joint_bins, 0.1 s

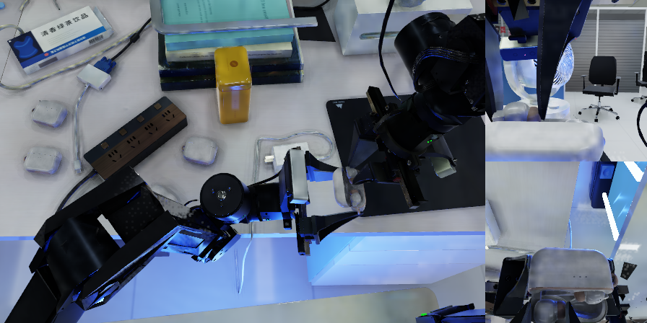R joints 9 84 83 -87 -23 98, 235 -198 177, -7 36 -93, -100 -3 6, 23. L joints -55 136 65 91 39 -11, 219 -200 136, -9 -96 26, -100 10 1, 59. Camera 21 -2 688, 43 -7 -90, -11 -99 3

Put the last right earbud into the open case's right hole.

128 127 125 129 128 128 49 128 128 128 128 128 128 56
